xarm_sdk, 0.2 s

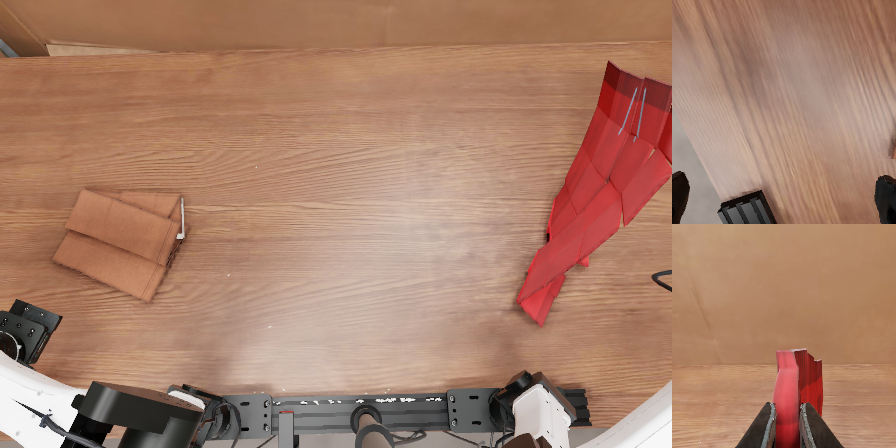R 274 -374 445, 98 5 -21, 4 -100 -4, 10. L 97 489 169, 6 16 -99, 93 -36 0, 90. Camera 35 36 906, 33 0 -94, -2 -100 0
right.set_servo_cartesian([273.7, -374.4, 445.4, -168.2, -77.5, -9.3])
right.set_gripper_position(90)
left.set_servo_cartesian([96.6, 489.1, 169.3, 179.9, -9.7, 68.7])
left.set_gripper_position(850)

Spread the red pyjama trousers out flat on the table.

right.set_servo_cartesian([286.5, -332.1, 406.7, -169.5, -76.5, -8.7])
right.set_gripper_position(0)
left.set_servo_cartesian([96.7, 489.1, 169.5, 179.9, -9.7, 68.7])
